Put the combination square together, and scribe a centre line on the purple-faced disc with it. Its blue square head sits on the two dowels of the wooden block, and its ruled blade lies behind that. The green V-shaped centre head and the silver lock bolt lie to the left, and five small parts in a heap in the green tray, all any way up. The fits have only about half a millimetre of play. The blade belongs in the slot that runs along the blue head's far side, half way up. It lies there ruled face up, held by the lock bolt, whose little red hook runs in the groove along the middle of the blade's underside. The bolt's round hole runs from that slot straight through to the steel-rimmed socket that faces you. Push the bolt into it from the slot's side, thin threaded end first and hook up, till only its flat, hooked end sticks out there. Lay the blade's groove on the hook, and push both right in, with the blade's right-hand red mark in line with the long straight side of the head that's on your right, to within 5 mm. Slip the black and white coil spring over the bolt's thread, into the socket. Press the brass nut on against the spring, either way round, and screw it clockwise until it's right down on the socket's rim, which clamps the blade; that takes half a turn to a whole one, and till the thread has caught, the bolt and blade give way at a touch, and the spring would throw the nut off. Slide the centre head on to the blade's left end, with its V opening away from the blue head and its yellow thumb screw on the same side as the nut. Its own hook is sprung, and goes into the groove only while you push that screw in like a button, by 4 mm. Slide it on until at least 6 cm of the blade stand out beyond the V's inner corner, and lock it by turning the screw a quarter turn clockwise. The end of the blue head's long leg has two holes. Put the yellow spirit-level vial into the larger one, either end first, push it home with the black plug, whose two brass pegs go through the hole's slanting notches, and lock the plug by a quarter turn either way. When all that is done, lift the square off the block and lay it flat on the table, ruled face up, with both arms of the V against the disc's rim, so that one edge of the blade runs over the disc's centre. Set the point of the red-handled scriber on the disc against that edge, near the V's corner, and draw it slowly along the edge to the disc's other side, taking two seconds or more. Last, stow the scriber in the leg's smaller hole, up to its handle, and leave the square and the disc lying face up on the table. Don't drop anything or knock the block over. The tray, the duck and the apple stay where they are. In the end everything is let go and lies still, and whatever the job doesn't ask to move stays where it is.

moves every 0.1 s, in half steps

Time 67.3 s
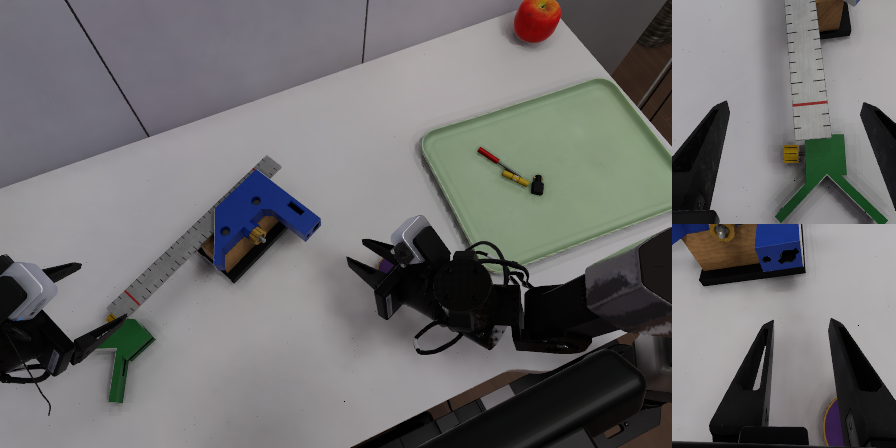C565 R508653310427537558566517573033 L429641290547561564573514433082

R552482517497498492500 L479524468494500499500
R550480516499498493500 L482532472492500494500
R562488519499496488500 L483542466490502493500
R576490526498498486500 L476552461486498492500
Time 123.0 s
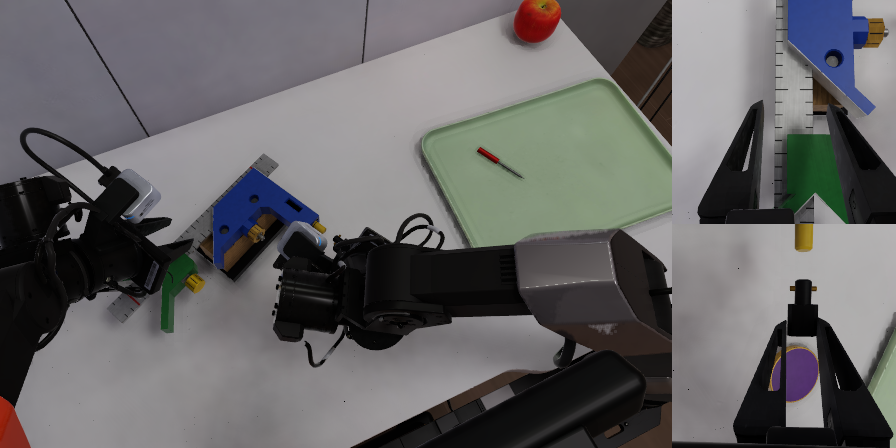C565 R504654311490575566556450566017 L449644313542570558580502439038

L502518505499504497500
L504518506500506496500
L504516506
L500512504
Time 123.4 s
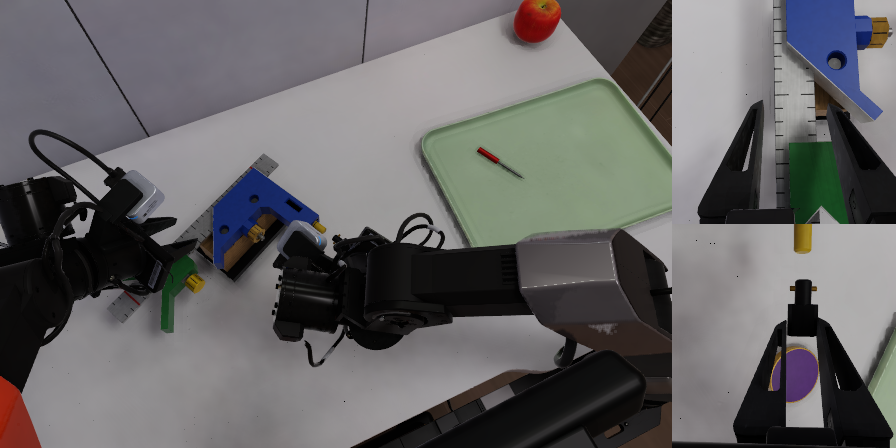C565 R504653311490575566556450566017 L450647314545569557578501437038

L500508500
L500504500
hold
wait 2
L505512502
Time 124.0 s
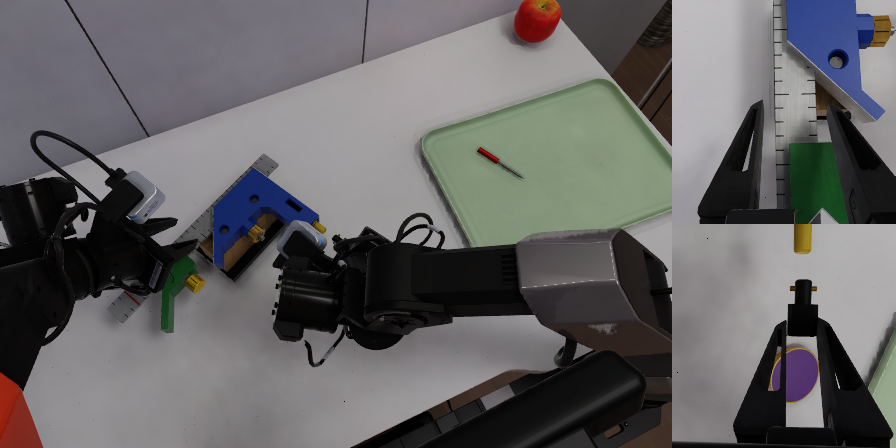C565 R504653311489575566556450566017 L450647314545569557578501437038

L510520507
L511520505497500501500
L509518504
L506516505
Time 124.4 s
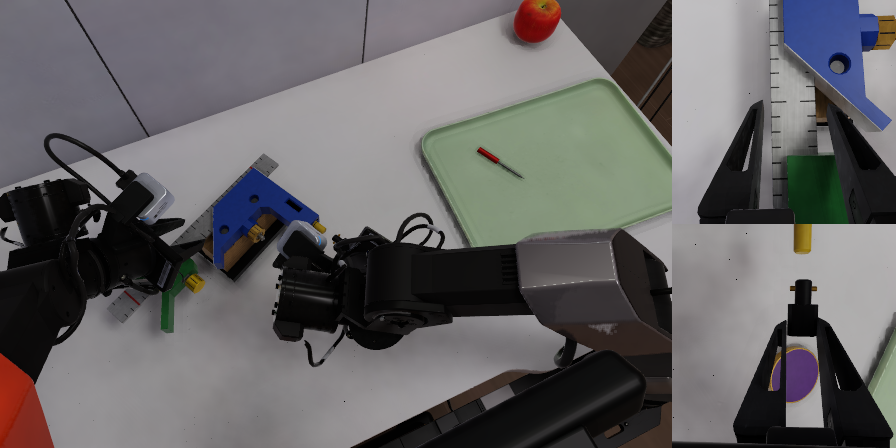C565 R504653311489575566556450566017 L452650315545569557578501437038

L506516505
L505514504
L505512504
L505512504
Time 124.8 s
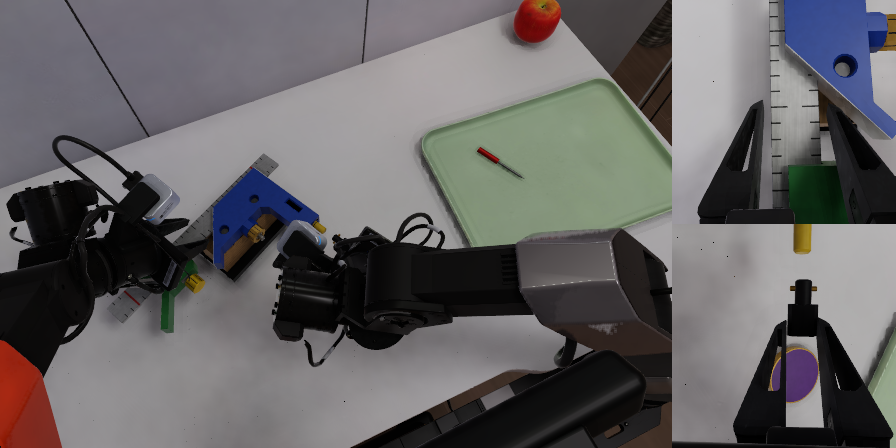C565 R504653311489575566556450566017 L452653316545569557578501437038

L505512502
L504508502
L502504501498498499461
L502502501498498499461
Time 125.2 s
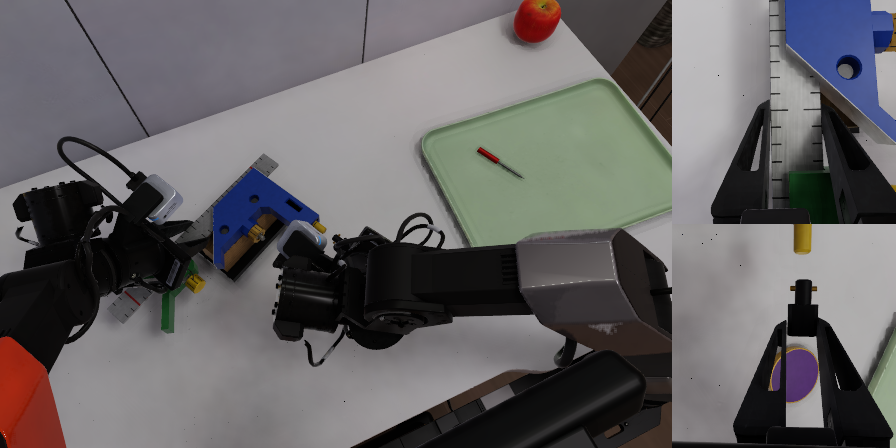C565 R504653311490575566556450566017 L453654316545569557578501437030

L502502501500500500471
L502502501500500500470
L502502501498500499470
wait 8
R490500507
R483498512498498499490
R483500514
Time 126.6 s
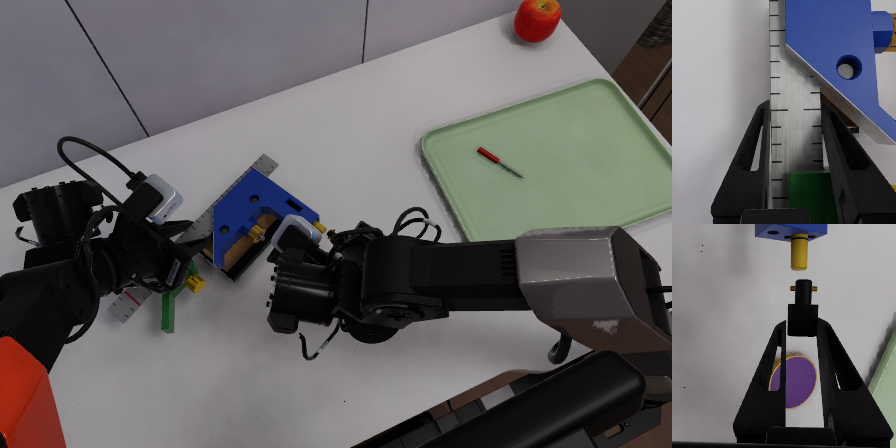C565 R502652312488575565556451566018 L453654316545569557578501437030

R486504511501498498490
R487504509
R487502509
R489502510498498499490
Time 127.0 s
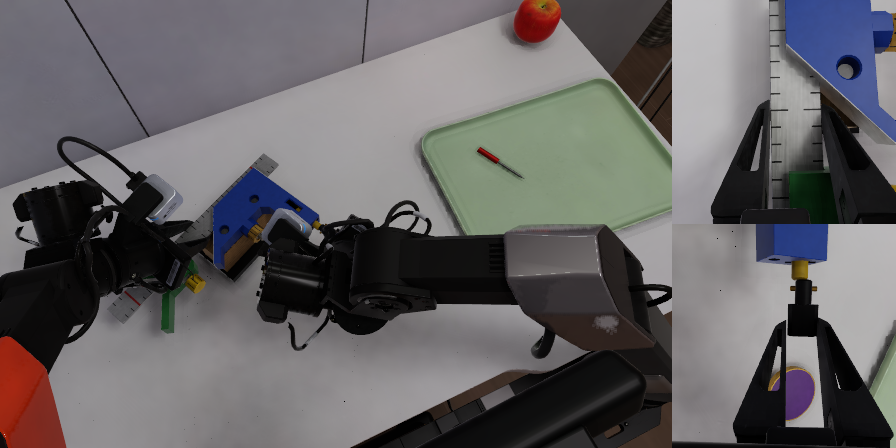C565 R499652314488575566555450567018 L453654316545569557578501437030

R489504510
R493502506
R497504501
hold
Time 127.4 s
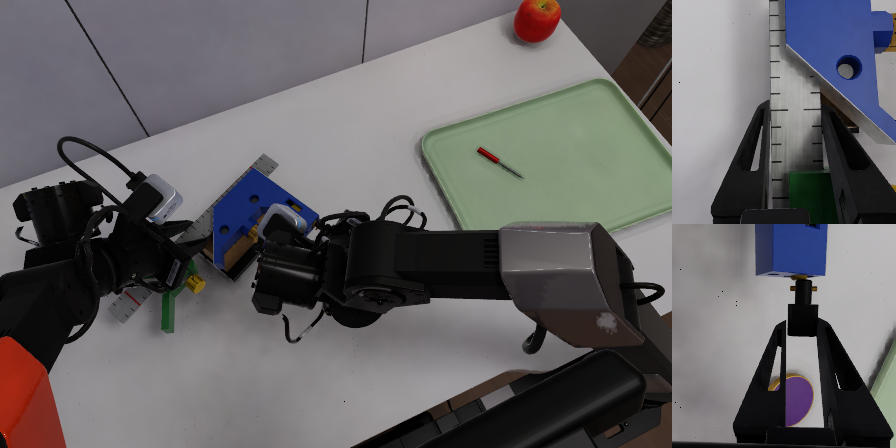C565 R498652315488575565555450567018 L453654316545569557578501437030

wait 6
R498504499
R498508499
R500506500
hold
hold
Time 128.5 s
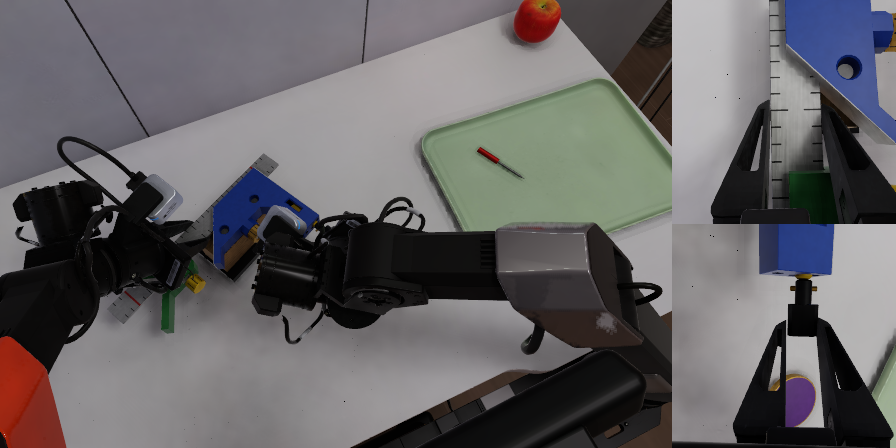C565 R498653315488575565555450568018 L453654316545569557578501438030

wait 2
R497498501
R497498501
R496500505
R493500506
R492500507
R492500507
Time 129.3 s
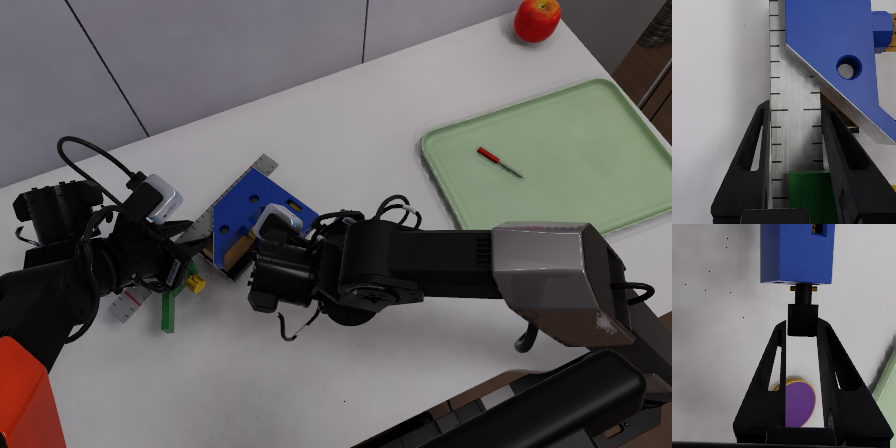C565 R497653316488575565554450568018 L453654316545569557578501438030

R491502509
R492502507
R492502507
R491500509
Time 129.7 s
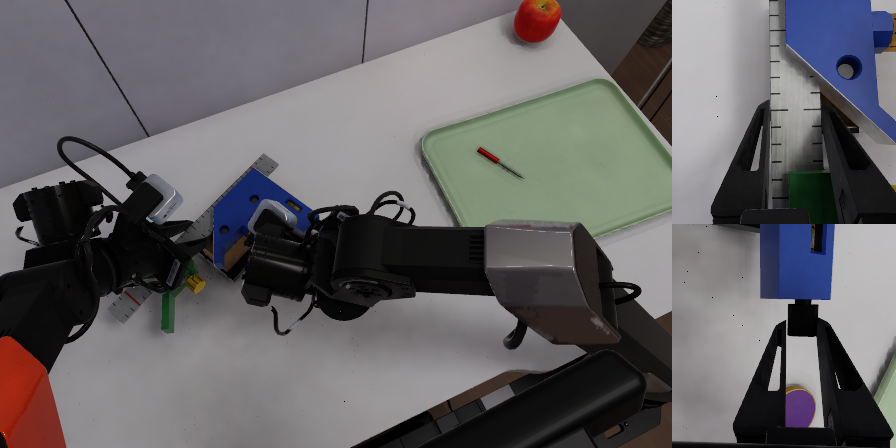C565 R495653318488575565554450568018 L453654316545569557578501438030

R495500506
R498502504
hold
hold
R499500502487500509490
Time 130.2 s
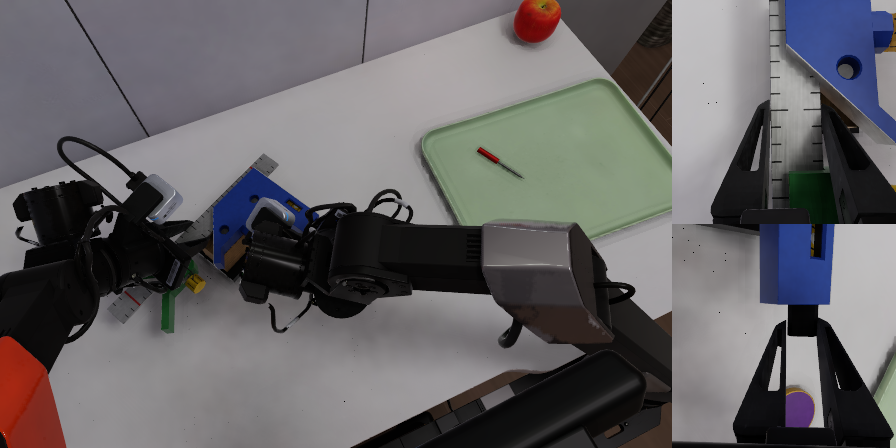C565 R495653318487576564555452568018 L453654316545569557578500438030

R501500503476500520490
R501496503470502526490
R501496503472502527490
R499498502470502526490
